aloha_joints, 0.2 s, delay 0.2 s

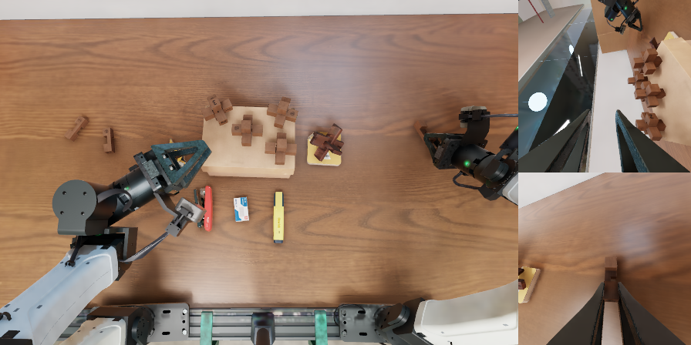R joints -33 112 54 0 -37 -23, 395 -392 40, 68 27 -68, 10 -96 -28, 18. L joints -4 82 18 69 56 90, 304 102 232, 53 -85 5, 11 1 -99, 35. Camera 145 4 705, 25 1 -97, 0 -100 -1
[-0.070, 1.436, 0.318, 1.211, 0.980, 1.574, 0.38, -0.570, 1.959, 0.937, -0.008, -0.642, -0.395, 0.19]

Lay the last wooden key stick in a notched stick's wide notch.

[-0.070, 1.436, 0.318, 1.211, 0.980, 1.574, 0.40, -0.476, 1.878, 1.122, -0.386, -0.491, -0.269, 0.00]
